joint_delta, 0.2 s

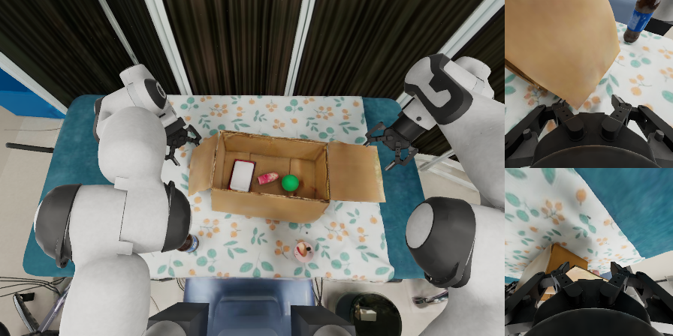R joints -15 42 -8 -78 19 84 -27, 562 -392 145, -43 44 -79, -71 -71 -1, 85. L joints -16 56 32 -76 -42 85 122, 594 233 52, -49 -38 -78, -61 79 -1, 85. Camera 240 -1 850, 37 0 -93, 2 -100 1

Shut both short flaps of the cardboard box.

R500476499516494461512501 L518491499514517477500501
